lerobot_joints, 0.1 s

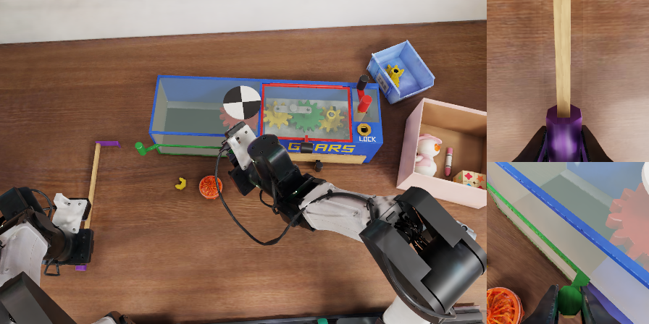R joints 38 104 47 22 -1 -1, 367 38 86, 63 52 -58, 64 -77 -1, 16. L joints 34 84 38 -40 3 37, 189 366 34, 8 -1 -100, -5 -100 0, 20. Camera 28 23 885, 37 -1 -93, -5 -100 -1
{"right_j1.pos": 37.7, "right_j2.pos": 104.2, "right_j3.pos": 47.0, "right_j4.pos": 21.8, "right_j5.pos": -1.2, "right_j6.pos": -1.3, "right_grip.pos": 16, "left_j1.pos": 34.2, "left_j2.pos": 83.8, "left_j3.pos": 37.9, "left_j4.pos": -40.1, "left_j5.pos": 2.9, "left_j6.pos": 37.3, "left_grip.pos": 20}

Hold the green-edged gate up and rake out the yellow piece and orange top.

{"right_j1.pos": 37.6, "right_j2.pos": 104.9, "right_j3.pos": 46.0, "right_j4.pos": 23.3, "right_j5.pos": -1.7, "right_j6.pos": -1.7, "right_grip.pos": 11, "left_j1.pos": 34.1, "left_j2.pos": 85.1, "left_j3.pos": 35.9, "left_j4.pos": -36.4, "left_j5.pos": 3.2, "left_j6.pos": 36.0, "left_grip.pos": 8}
